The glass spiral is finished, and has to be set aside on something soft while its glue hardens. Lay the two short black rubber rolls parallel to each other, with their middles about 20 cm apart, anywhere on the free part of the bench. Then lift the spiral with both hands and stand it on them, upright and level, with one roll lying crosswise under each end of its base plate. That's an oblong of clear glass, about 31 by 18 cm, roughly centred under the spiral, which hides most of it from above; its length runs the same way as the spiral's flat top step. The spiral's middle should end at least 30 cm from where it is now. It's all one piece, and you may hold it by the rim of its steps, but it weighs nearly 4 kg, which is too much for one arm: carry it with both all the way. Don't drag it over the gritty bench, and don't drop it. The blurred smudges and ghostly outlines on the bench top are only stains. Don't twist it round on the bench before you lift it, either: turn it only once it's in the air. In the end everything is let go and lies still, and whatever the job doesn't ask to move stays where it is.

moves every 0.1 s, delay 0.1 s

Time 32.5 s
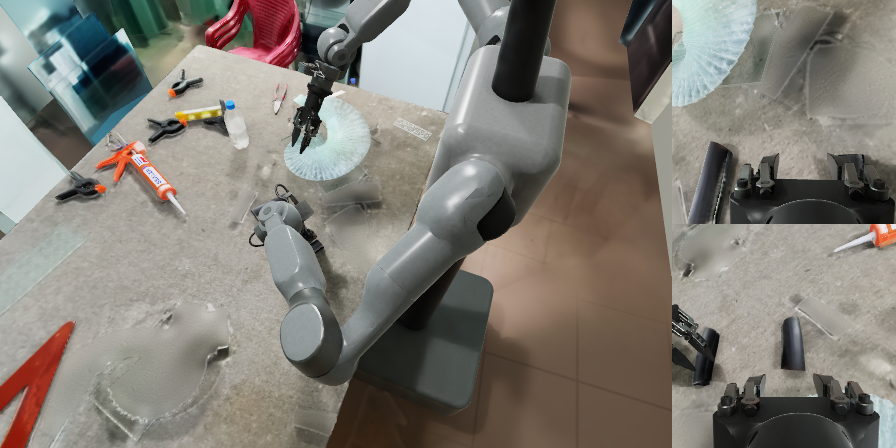C557 R470728465463579451448526581054e568612525 L480756415516583553562534429055e495666296

R505491511496501500500 L501500505502499502500
R505491512496502500500 L500499506503499502500
R505490513496502501500 L501499505502499502500
R506491513496502500500 L500499505502499502500
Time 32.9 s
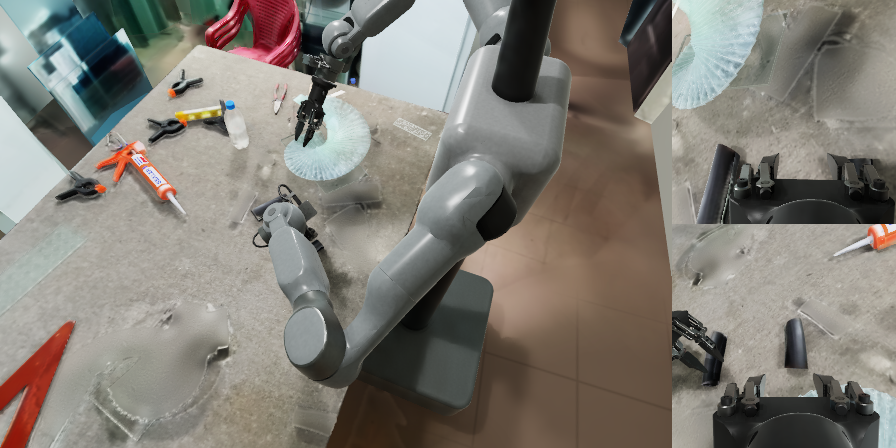C557 R473724468462576447449531580054e574612527 L479756417513582556562537431055e497667295

R505491513496502500500 L500499507503499502500
R505490513496502500500 L500500506502499503500
R505491514496502501500 L501500505502499503500
R504492512496502501500 L502499505
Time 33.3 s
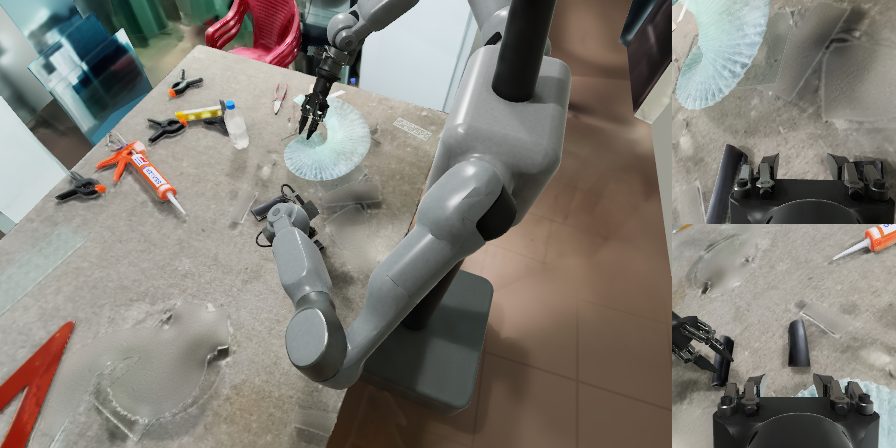C557 R476721472461572443450536579054e579613529 L479755419509580559562542433055e497668295

R505492512496502500500 L501500504502500501500
R505492512495502500500 L500500506503499502500
R505492514495503500500 L500501506502499502500
R506493515496503500500 L501500506502499502500
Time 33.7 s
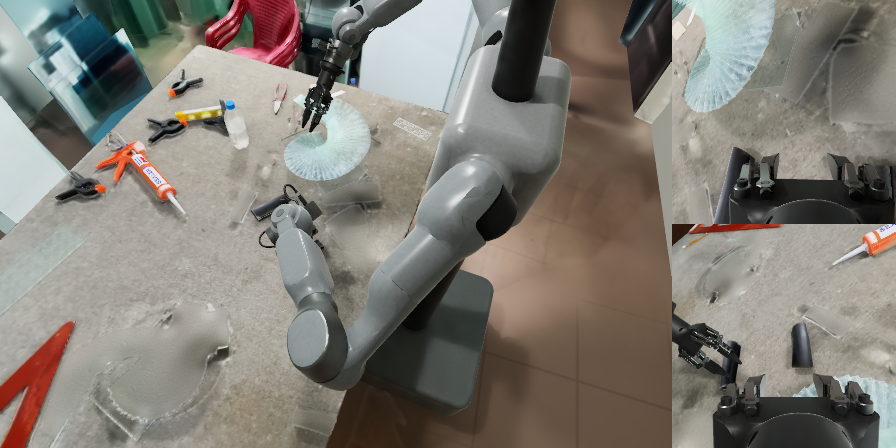C557 R478718476460568439452541577054e584614530 L478755421506579561561546436055e498668295

R506492514496502500500 L500499507503499503500
R506491513495502500500 L501500506502499503500
R506492514495503500500 L501500505502499502500
R504494511496502500500 L502500505
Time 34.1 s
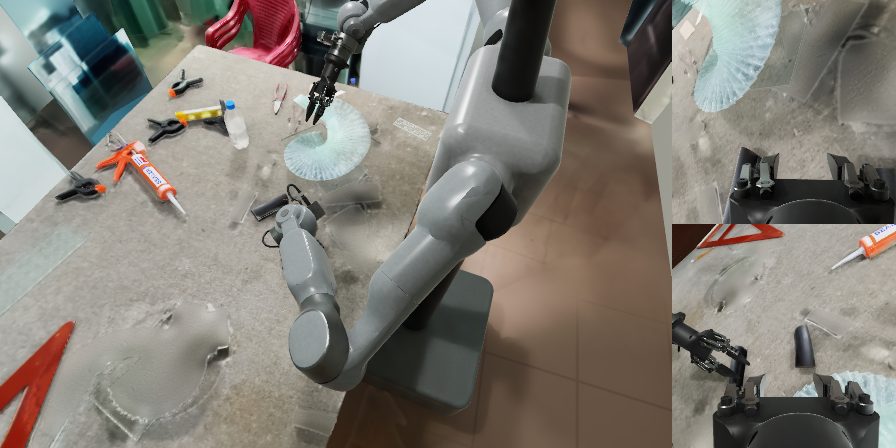C557 R481714481459564435454547575054e589615531 L477755423502577564561550438055e498669295

R504495511496502500500 L502501505502500502500
R505494512496503500500 L500500507503499503500
R507494514495503500500 L502501506502499502500
R507493514494503500500 L501500507502499502500
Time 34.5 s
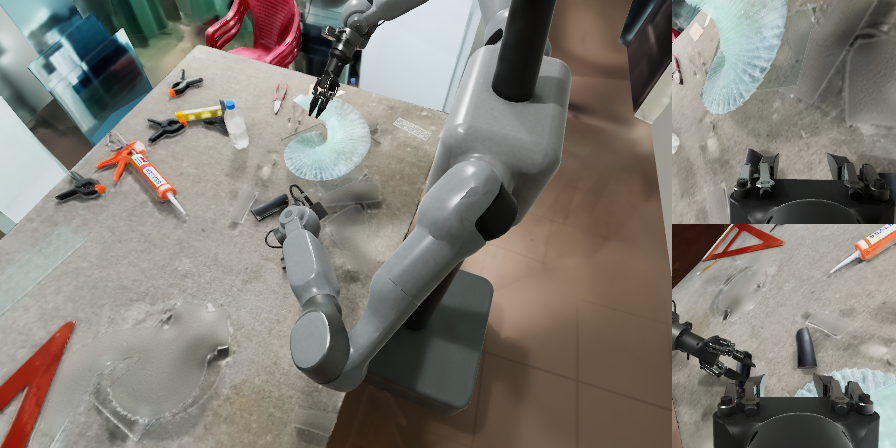C557 R483712484457560432456551574054e593617532 L477755425498575566560554441055e499670295

R506494515495503500500 L501500507503499502500
R507495514495503500500 L501501507503499503500
R505495512496503500500 L502501505
R505496512495503499500 L503500506502500502500
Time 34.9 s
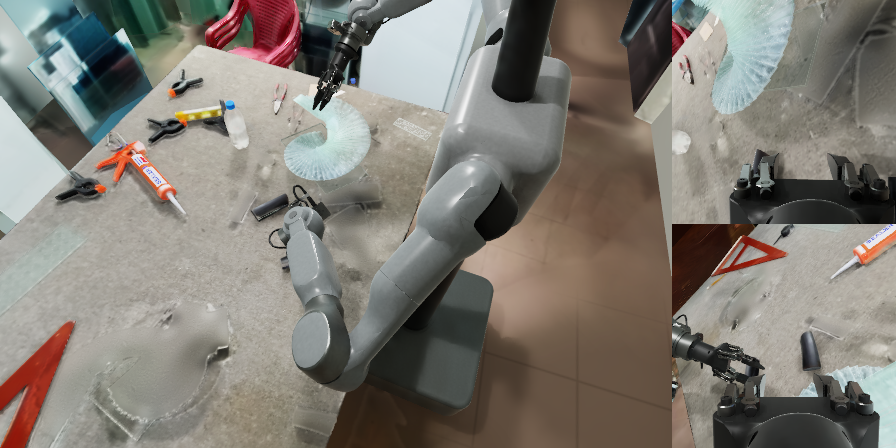C557 R486710489455555430458557571054e597619533 L476755428494572569559558444055e500671295

R506495513494503500500 L500500507503499503500
R507497515495504500500 L501501508503499503500
R508498514494504499500 L501501508503499502500
R508496514494503499500 L501500507503499502500
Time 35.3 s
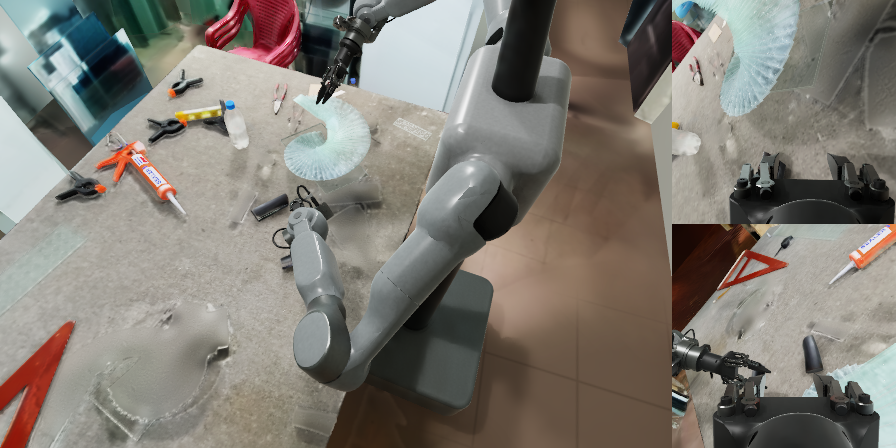C557 R488707494453550427461562568054e600620533 L476754430490569572557563447055e500672295

R508498514495503499500 L500501506502499503500
R508499514495504499500 L500501506502499503500
R508500514494505499500 L501501508503499503500
R509500514493505500500 L500501508503499503500e505510502
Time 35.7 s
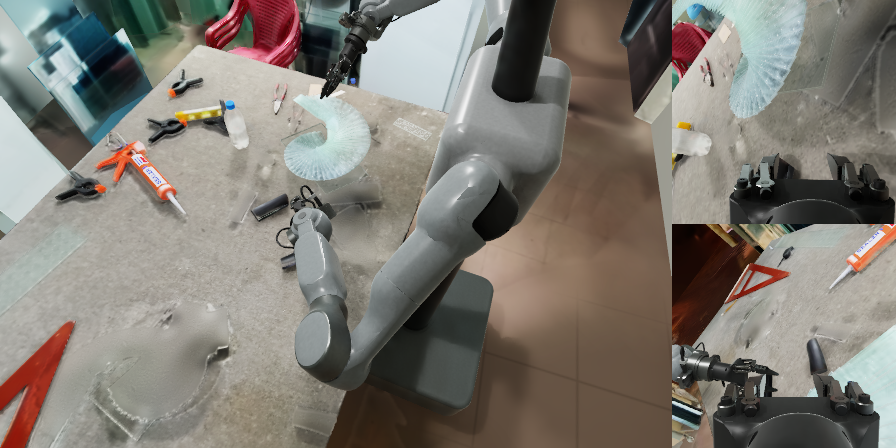C557 R491706498450544426465568564054e603622533 L475754433486566574555567450055e501674296

R509500514494504500500 L500502507503499503500
R509501514494504499500e504502500 L497501507503499504500
R506500511496503499500 L498501505502499503500
R507502511496504499500 L500501505502499502500
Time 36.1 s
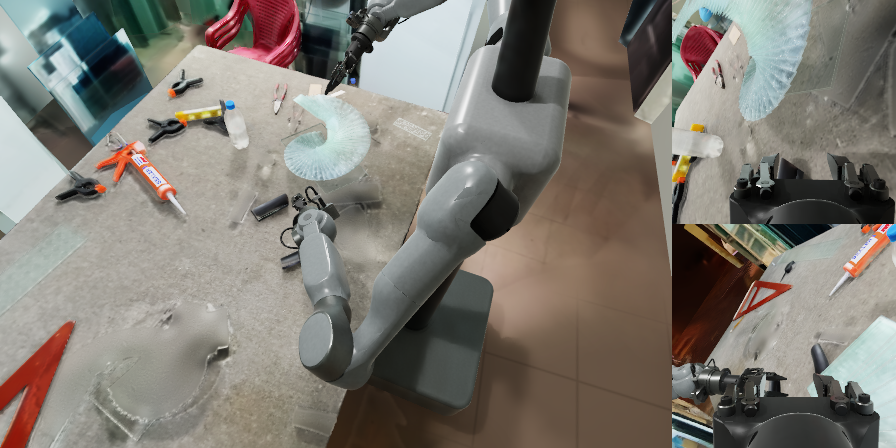C557 R494705503446538425468574560054e605624533 L474754436482562576552572454055e502677297

R507500512494505500500 L500502506502499503500
R509503514494505499500 L499502507503499503500
R510504514494505499500 L500502508503499503500
R509503513494505500500 L499503507503499504500
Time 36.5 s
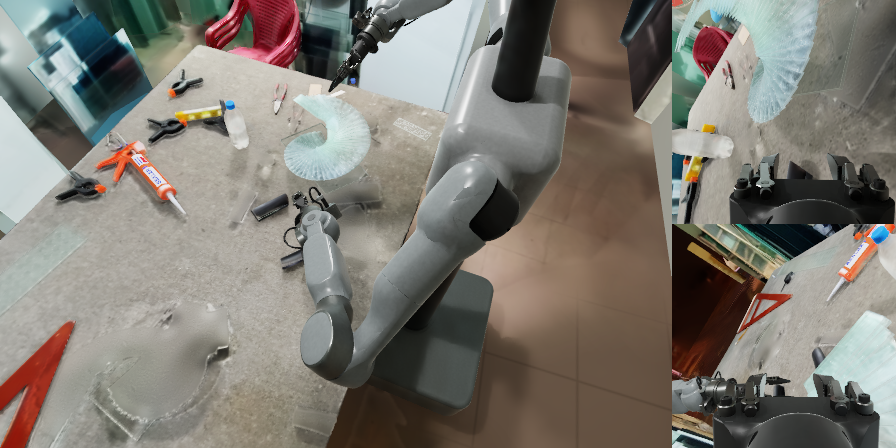C557 R497705508442533425472578556054e607626533 L473754439478558579549576458055e503679298

R510505513494505499500 L500502507503499504500
R510506513494505499500 L500503506503498503500
R510507513494506499500 L500502507503498503500
R510508513494506499500 L500503507503499504500
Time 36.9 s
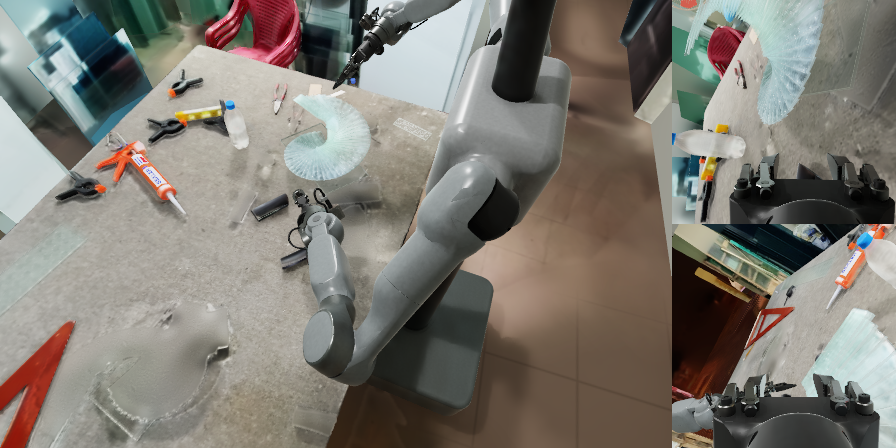C557 R500706512437526427476583550054e609628533 L473754442473553581545581462055e503682299

R510506511494505500500 L500502507502499504500
R510508511495505500500 L500503506502499503500
R510510511495506499500 L500502507503499503500
R510510511495506499500 L500504506503499504500
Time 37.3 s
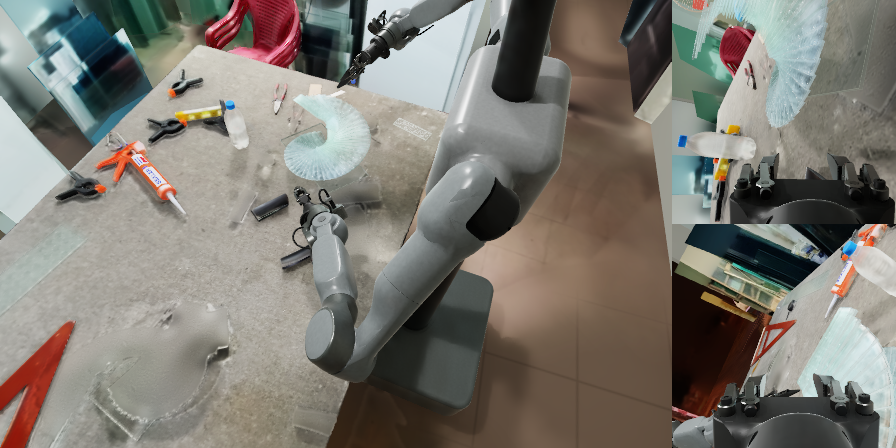C557 R503708517432520430479587545054e610630533 L472753445469548582541585467055e504684301

R510509510494506500500 L501503507503499504500
R510509510494505500500 L501503506503499503500
R511512509495505499500 L501503506503499503500
R509513508496505499500e502508500 L501503506502499504500
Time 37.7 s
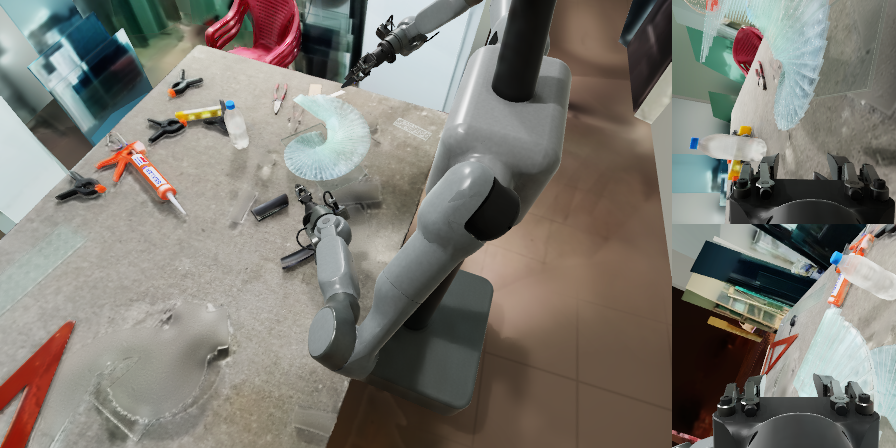C557 R506711521426514434482590539054e610632533 L472754447466541584537588471055e505687303

R509512507495505499500 L501503506502499504500
R510512509495506500500 L501502507503499503500e508511505
R510513509495506500500 L501504506503499503500e508511505
R507509505497503499500 L500502504
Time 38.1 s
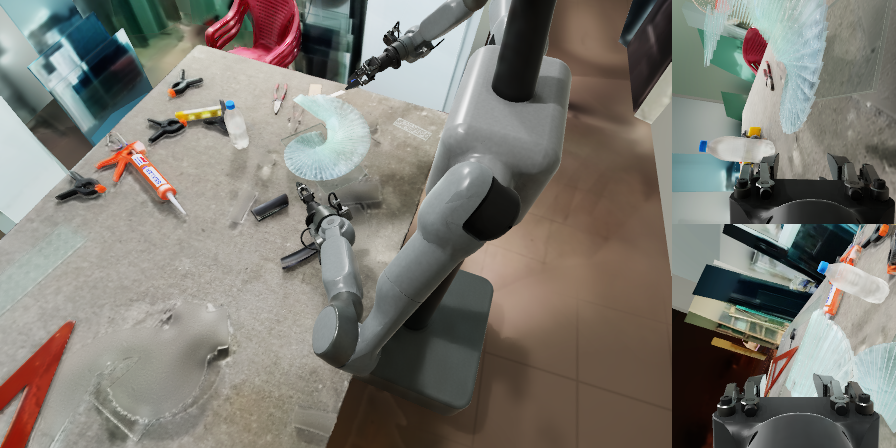C557 R509714524421510439485593534054e610634533 L472754450463536585532591475055e507691306

R506510503497502499500 L500502503501499502500
R505510505496504500500 L501501504502499503500
R508516504496505500500e499512500 L503503505502500503500
R508515504496505500500e501513499 L502504504502500503500
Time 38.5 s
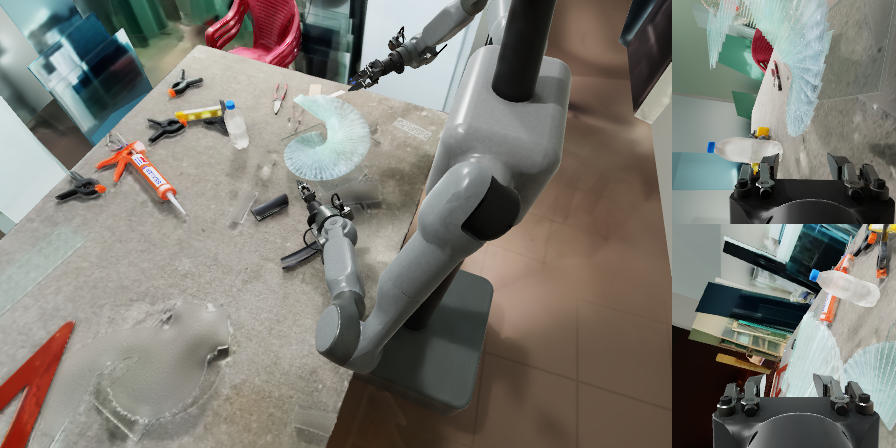C557 R511718526418506443487594530054e608637533 L472754452460532586529593478055e508693307

R509514505495505500500 L501503505502499503500
R508512505496504500500 L502503504502499502500
R505512502497503500500 L502502503501500502500
R504511501497503500500 L501503502501500502500
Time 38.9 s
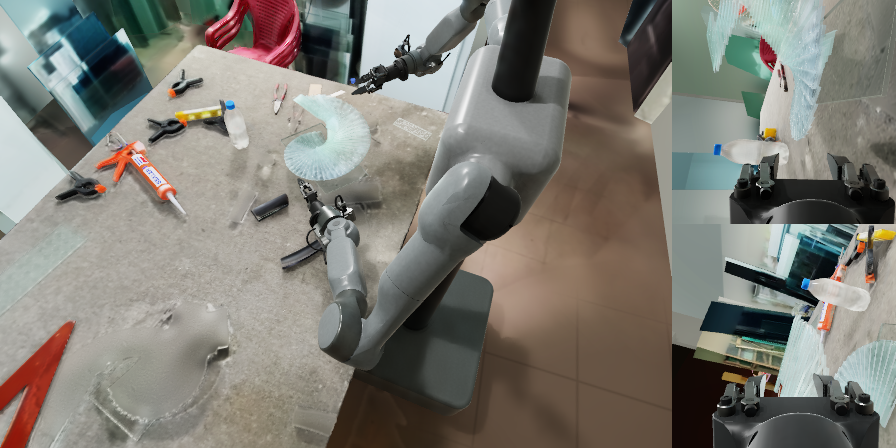C557 R514722529414503448488596525054e608640533 L472754454459528587526595482055e509695309

R504511500498502500500e504511499 L501502503
R504510501498502500500 L502502502501499501500
R505509503498503500500 L502501502
R505508503498503500500 L502502502501500501500
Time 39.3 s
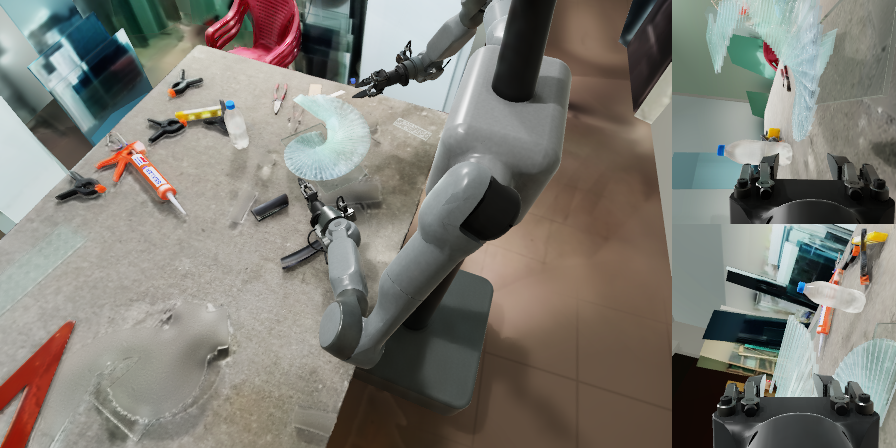C557 R515726529413500451488597522054e608645533 L473754455458526587523596483055e510696310

R504506502498502500500 L501501502
R504506502498502500500 L502503501501500501500
R504505502 L502502502e507506501
R503504502499502500500 L502503501
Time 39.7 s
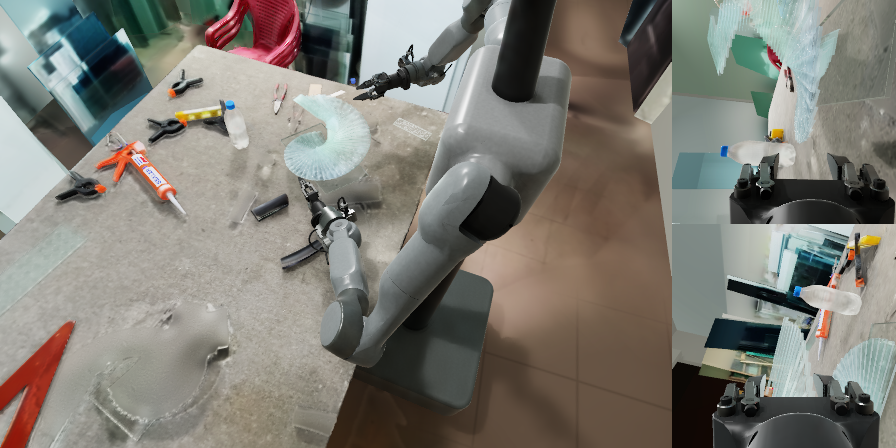C557 R516728529411499454488597520054e610648532 L473754455457524587522596485055e510697311

R502504502 L500500501500499501500
R501505500 L500500501
R501505499 L501501502
R500505498 L500501502501500501500
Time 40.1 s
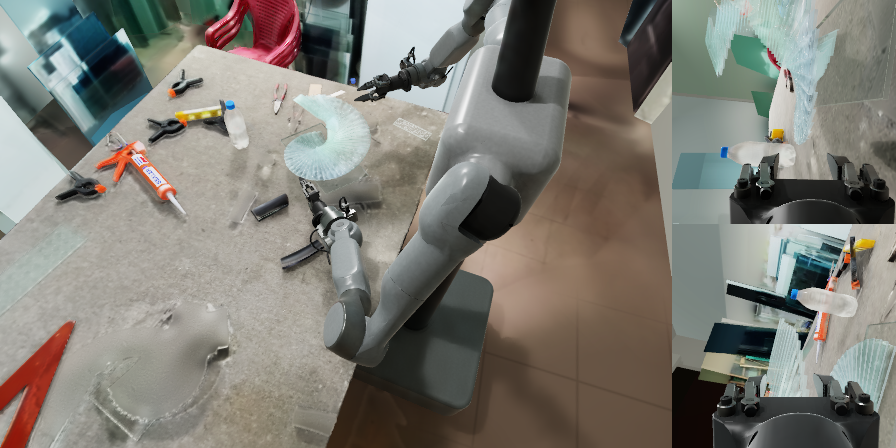C557 R517730530410499456489597520054e610650532 L473755456457523587521597485055e512698311

R500505499 L501501502
R499505498 L501502501
R500506498 L501501501
R500505499 L501501502501500501500
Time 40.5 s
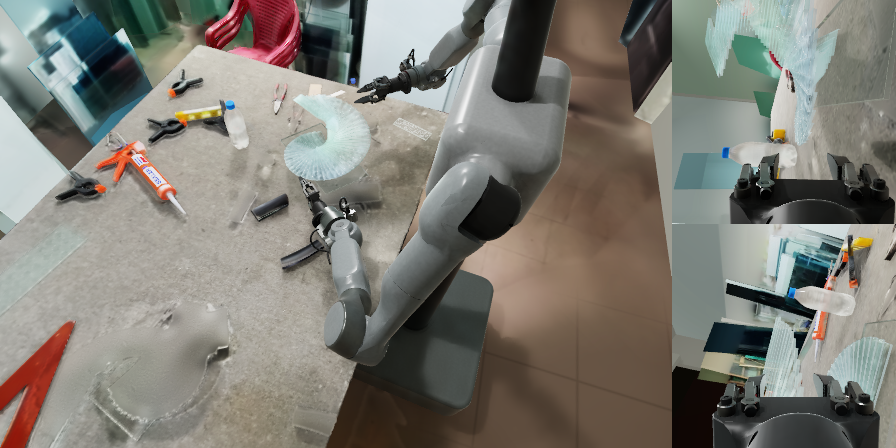C557 R517732530410499455489597520054e610651531 L473755456456522587520597485055e512699312

R500504499 L501501502
R500502499 L501502501
hold
hold
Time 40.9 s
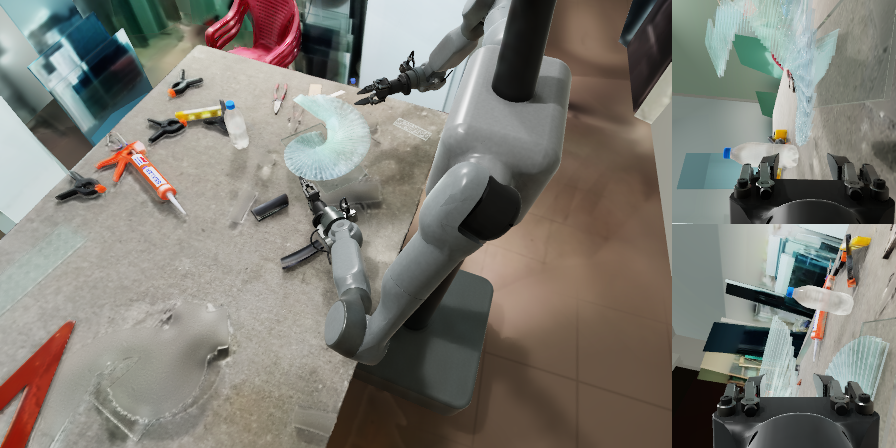C557 R517733529410499455489597520054e610653531 L473755457456521587519597486055e512699313

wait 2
R494501499500499500500 L501501506500499500500
R488501498500498500500 L502502511500497500500
R485500497500497500500 L503503514
R488499498 L502503509
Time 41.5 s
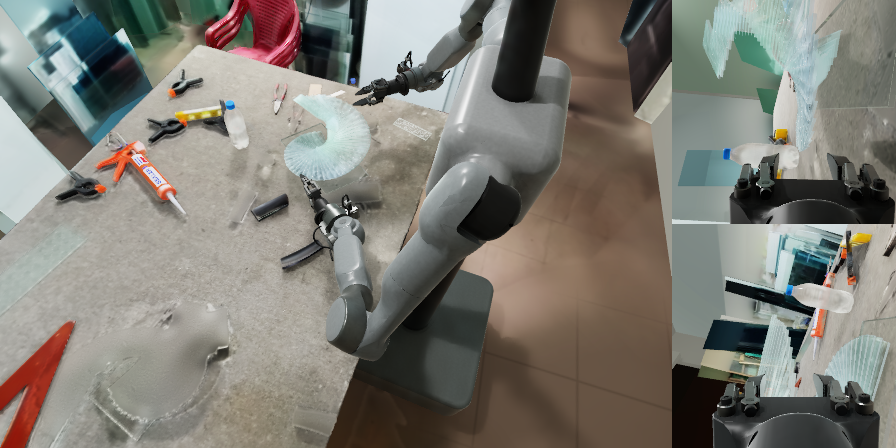C557 R515734529411499454489597519054e609654531 L474755460454521587520597487055e513701315

R490499498 L499503507500498500500
R491500497500499500500e502506498 L498502508e508508508
R490499496e502507498 L500501510e509509508
R492500498 L498502507
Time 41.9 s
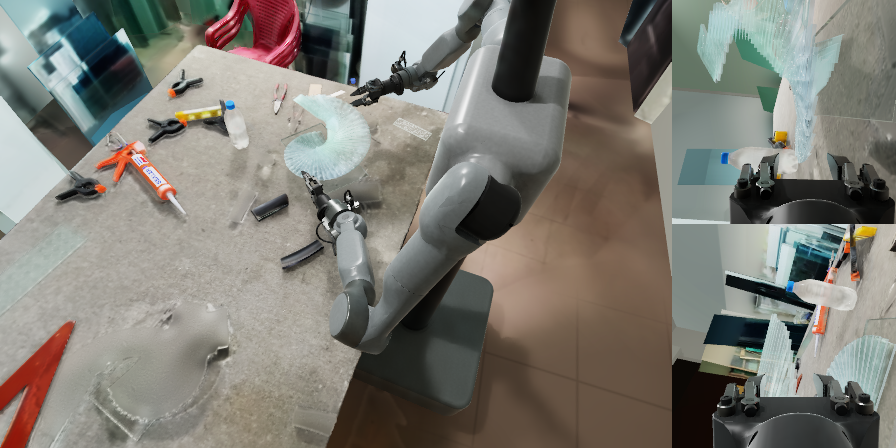C557 R511733528412499452488597519054e608655531 L474756464453521586520597487055e515704319

R493501497500499500500 L498502507500498500500
R493501496 L499502507
R493500497 L500501506
R494499498 L498502505
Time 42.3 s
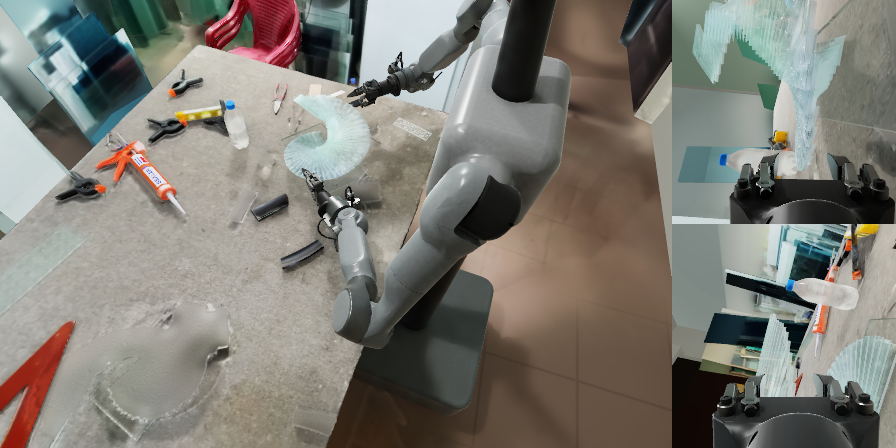C557 R508734526413499451488597519054e607656531 L474757467452520585520597488055e516706322

R494499498500499500500 L498501505
R495499498e503505498 L498500504e508505503
R495499498e505505498 L498500504e509506503
R497500498 L498501503
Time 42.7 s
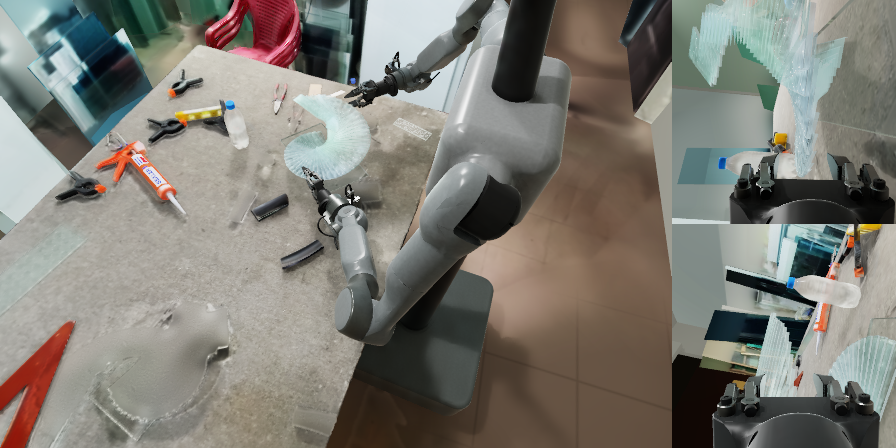C557 R506734525413499450488597519054e607657530 L474757469452520585520597488055e518707324

R498500498 L498501504
R497500498 L498500504
R497500498 L497500505
R496499498 L497499505
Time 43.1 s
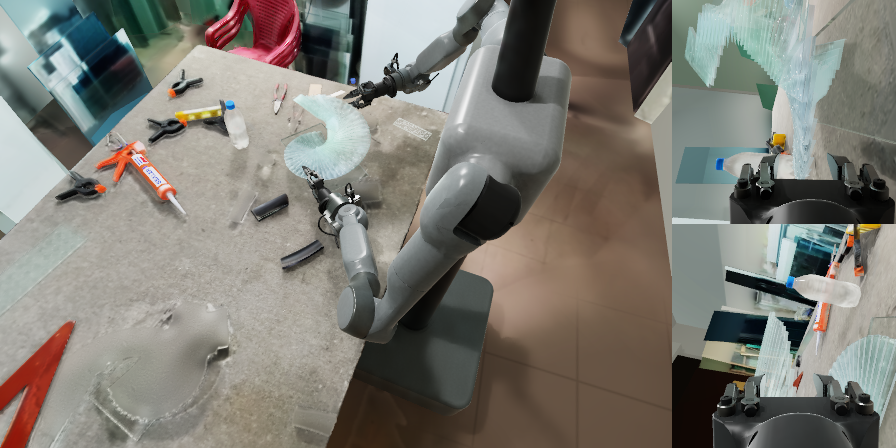C557 R505734524413499450488597519054e608658530 L475758470452521585520597488055e519709325

R496498498 L497499505e506504505
R496498498 L497500505e507505505
R496498498e505504498 L498501503
R497498499500500501460e505504498 L498501501499499500460
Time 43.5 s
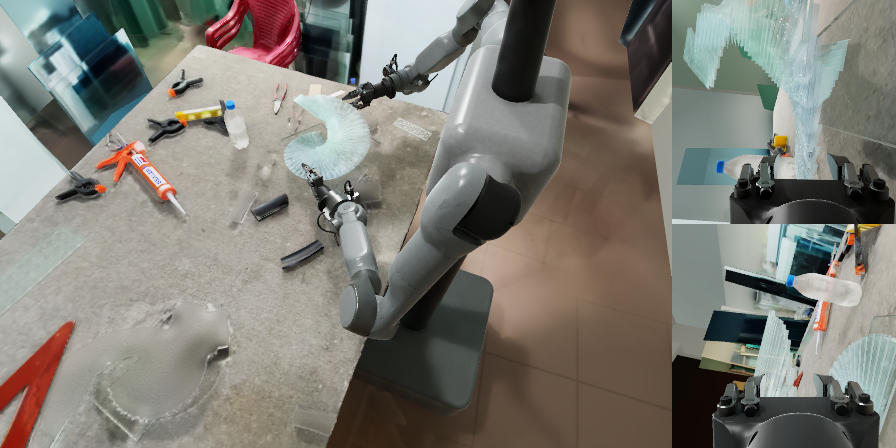C557 R504734523413499450488597519054e608658530 L474757473452520585520597488055e520710327

R500500501500501500460 L498500500499499500460
R501501501500500500460 L499499500500499500460
R501499501500500500474 L499498500500500500475
R501500501500500500483 L500499500500500500488
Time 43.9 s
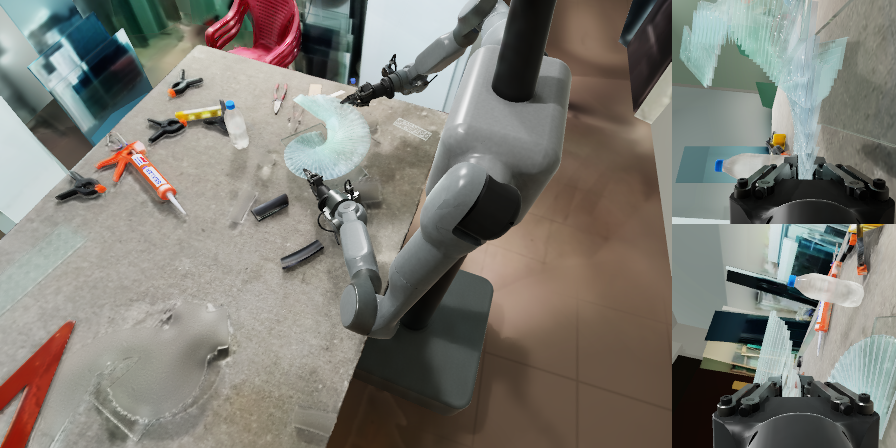C557 R503734523413498450487597519018e609659530 L474758473451521585520597487014e521710328

R501500501500500500483 L500499500500500500488
R501500501500500500483 L500499500500500500488
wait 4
R500494501 L499494500
R500488501 L499488500
R499482502 L499482501
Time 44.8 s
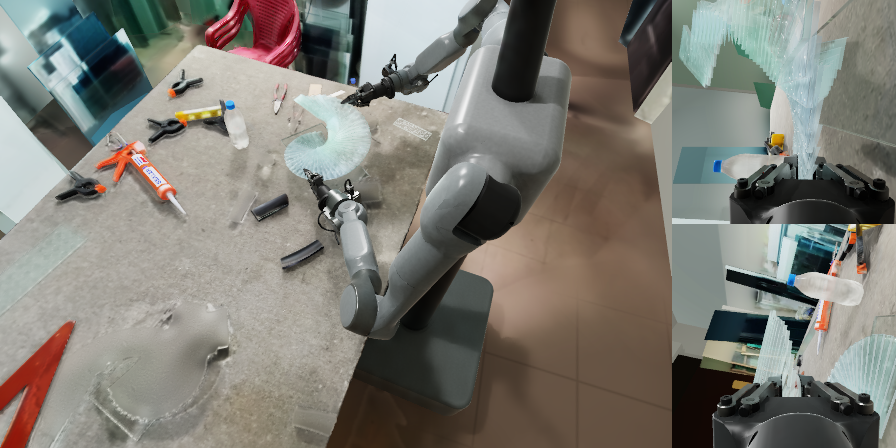C557 R504734522414499450488598519018e610658530 L474758472451523584521597486014e520710327

R497483503 L497482502
R496478505500501503490 L495478504503500502490e504501498
R494474505500501503490 L493473504503499502490e504501497
R494469505500501504490 L493468504504499502490
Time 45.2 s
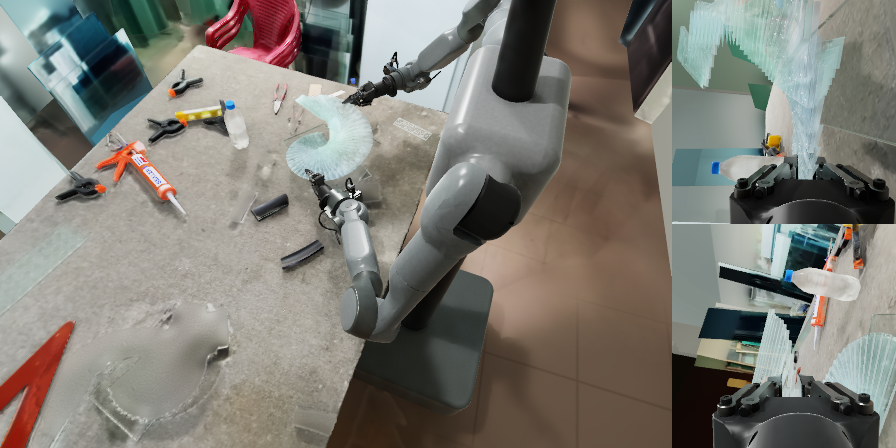C557 R505732521414502449491598519018e612655530 L476757471452525584522596484014e521709325

R493466505500502505490 L491464504504499503490
R492466505499502505490 L489464504504499503490
R490466503499501505490 L487463502504499504490e502500496
R488466500499501505490 L485463499505499504490e504500494
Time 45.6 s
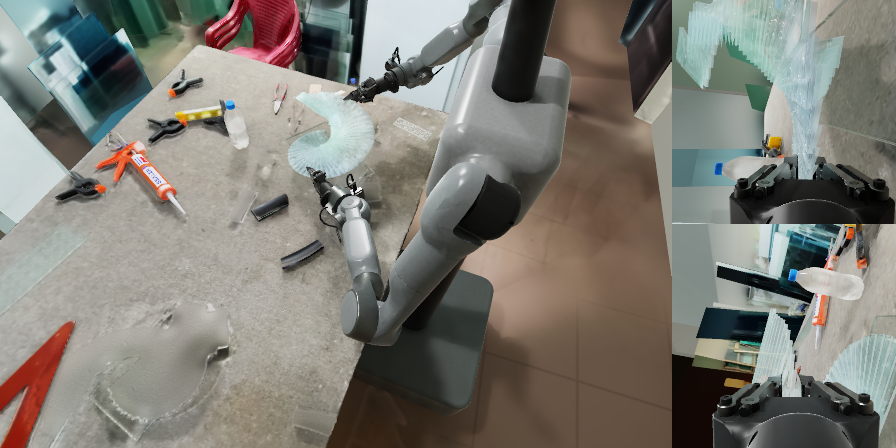C557 R506728520414503449493598519018e616650531 L477753471453527584523596483014e521709323

R488466497500502506490 L485464496505499504490
R490468497500502505490 L487465496504499503490
R490467498499501505490 L487464497504499503490
R489468500499501505490 L487465499505499504490
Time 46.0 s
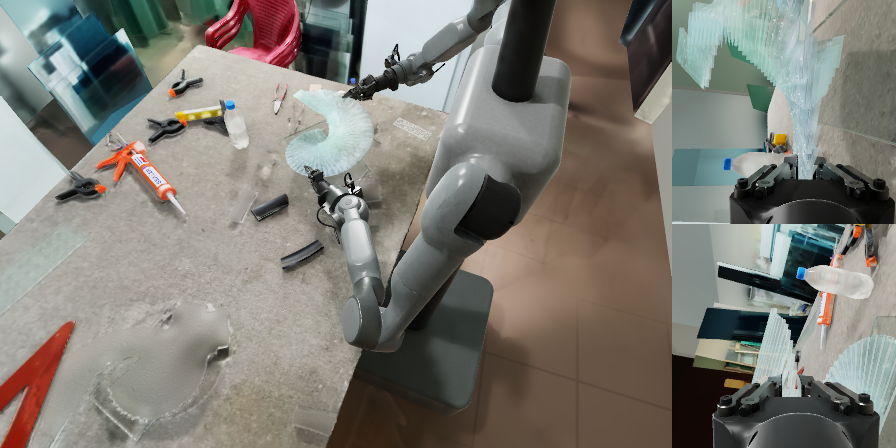C557 R505723517414503449493598519018e618647531 L475748467453527584524596483014e522708319

R488472497499502506490 L485469496505499504490e504500494
R488476493499502506490 L484473493505499504490e506499492
R487478491499501505490 L484475490504498504490
R488479490499501504490 L485476490504498504490
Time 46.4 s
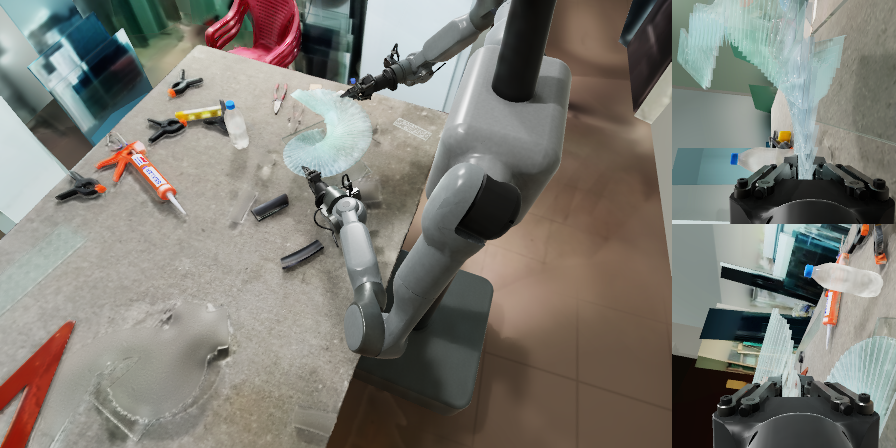C557 R503720514414503450492598519018e620645531 L474746464454526585523596483014e523707315

R488478490500502505490 L484475490504499504490
R488477490500502505490 L484474490505499504490
R488477491499501505490 L484474491505499504490
R488479491499501505490 L485475491504499504490
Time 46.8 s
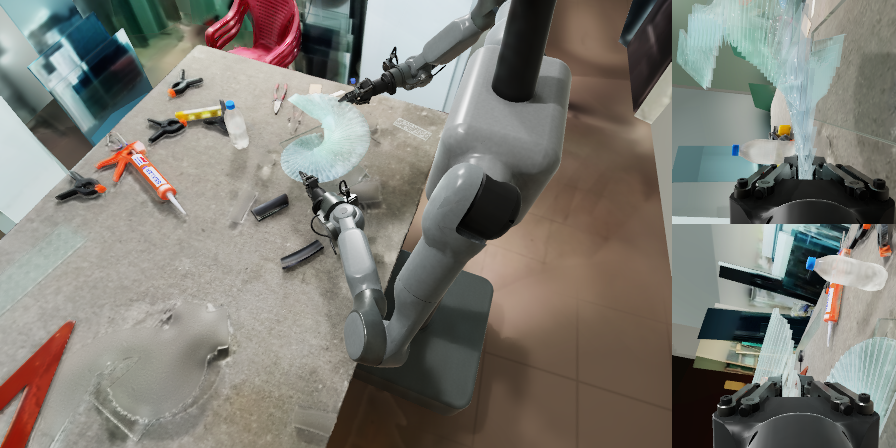C557 R501720508413503450492598520018e621644530 L472745458454526585523596483013e523704310

R487479491499501505490 L484475491504499504490
R487480490499501505490 L484476490505499504490
R487480490499502505490 L484477490505499504490e504496491
R487480489499502505490 L483477490504499504490
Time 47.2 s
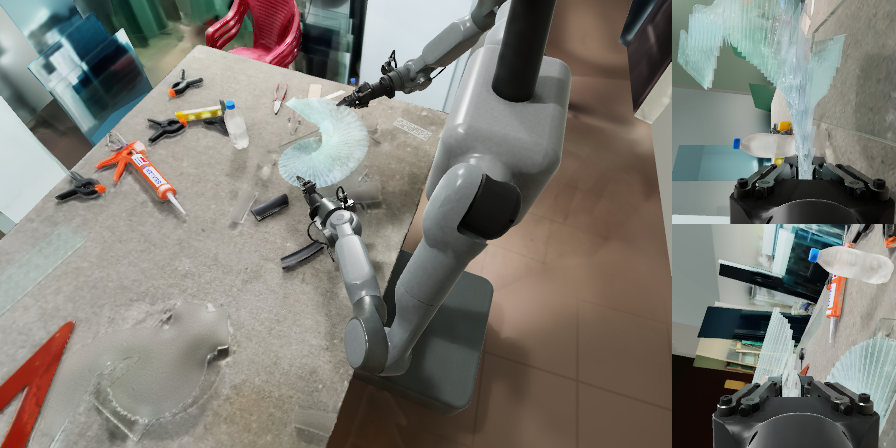C557 R500720503413503450492598520018e621644530 L470745453454526585523596483013e523702306

R488481489499501505490 L484478489504499504490
R488482488499501505490 L484478489504499504490
R489482493499501504490 L485479493504498503490
R489482493499501504490 L485479494504498504490
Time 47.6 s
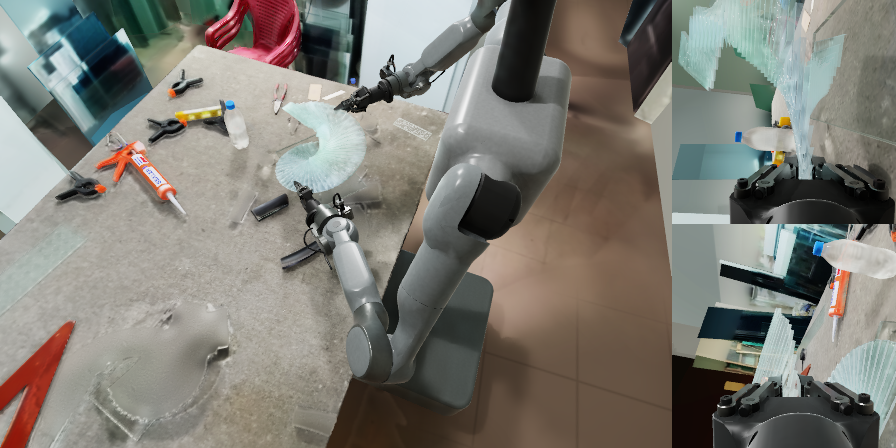C557 R498719497413503451492598520017e621644530 L468744448455526585523596483013e524700302

R489481491499501505490 L484478492504499504490
R488481488499501505490 L483477489504499504490
R487482487498501504490 L483478488504499504490
R488483487498501504490 L483479488504498504490
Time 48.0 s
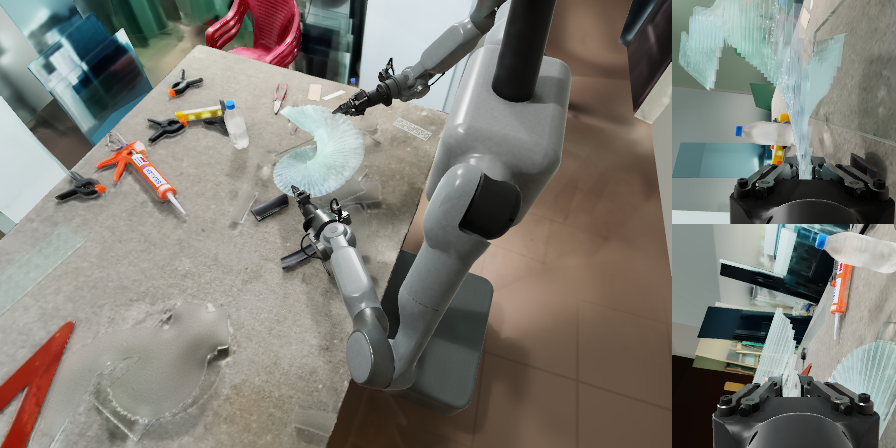C557 R496719493413503451492598520017e620645531 L467744443455526586523596483013e524697298

R488482487499501505490 L483478489504498504490
R488482487499501505490 L483478489504499504490
R490483491498501504490 L484478493504499504490
R490483491498501504490 L484479493503499504490
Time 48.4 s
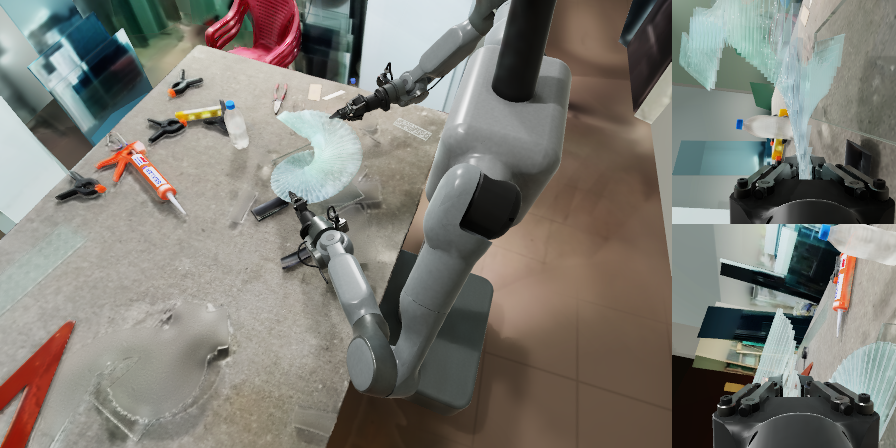C557 R494719488413503452492598520017e619646531 L465744438455526586523596483013e525694295

R489483489499501504490 L484479491504498504490
R488483486499501504490 L482479488504498504490e504495492
R488483486499501504490 L482479488504499504490
R488483486499501504490 L481478488504499504490
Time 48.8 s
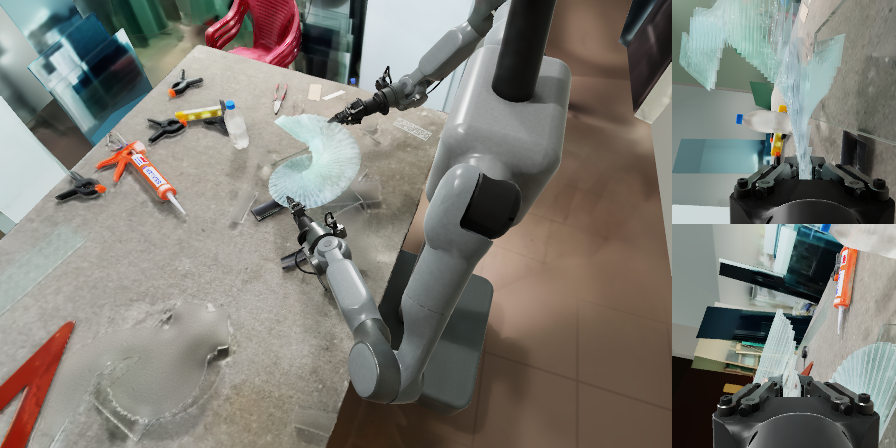C557 R493719483412503452492598520017e619647531 L463744433456526586524596483013e525692292

R489483486499501504490 L482479488503499504490
R489484486499501504490 L482479489503499504490
R490483490498500504490 L484479493504498505490
R490483490498500504490 L484479493504498505490
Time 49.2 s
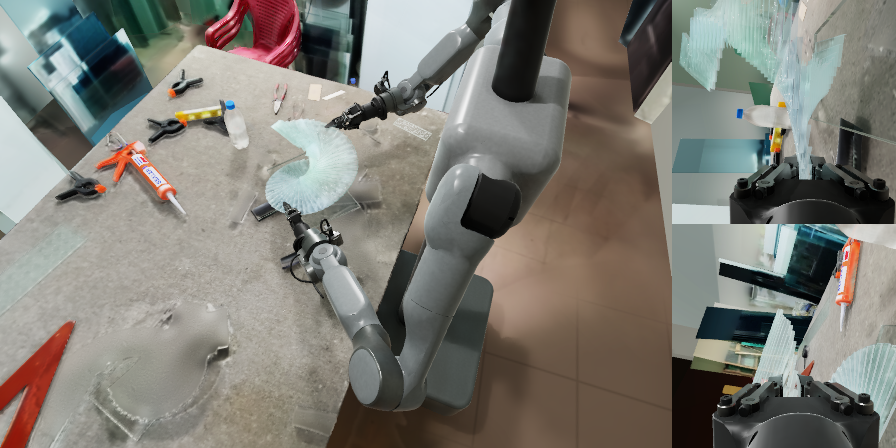C557 R491719478412503453492598520017e617648531 L462744428456526586524596483013e526689288

R489483488499501504490 L483480491504499504490
R489483485499501504490 L481479488504499504490
R489483485499500504490 L482479488503499504490
R489484485499500504490 L482480488503499504490
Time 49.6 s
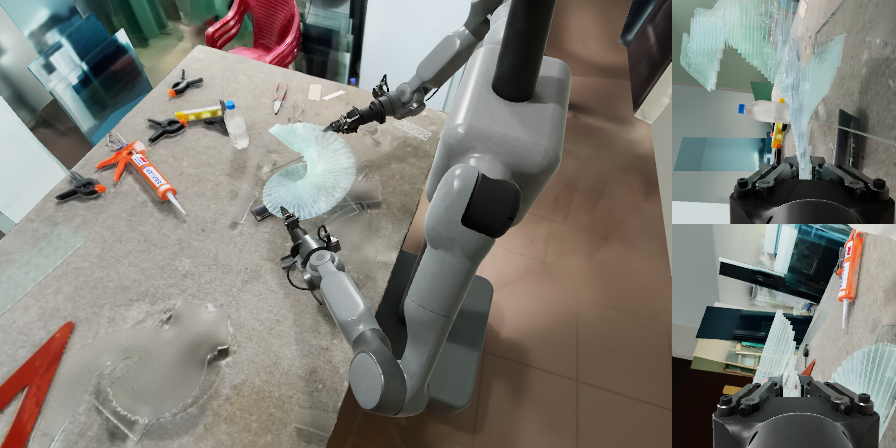C557 R489719473412503453492598520017e616649531 L460744423456526586523596483013e526686286

R489483484499501504490 L481479488504498505490
R489483484499501504490 L481480488504498504490
R491484488498500504490 L483480492504499504490
R491483488498500504490 L483480492503499504490
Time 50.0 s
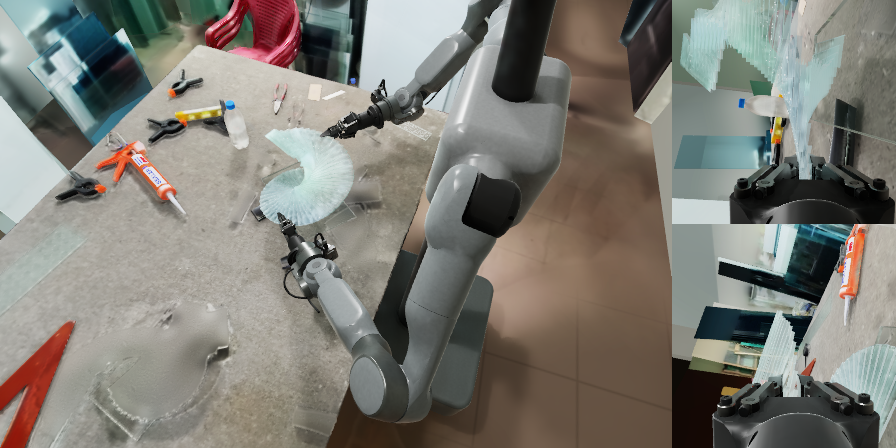C557 R488719468412503454492598521017e614651531 L458744418457526586523596483013e526683283

R490483486499500504490 L482480490503498504490
R490483483499500504490 L482480488504498504490e504495495
R490483483499500505490 L481479488504499505490e504495495
R490483482498500504490 L481479488504499505490
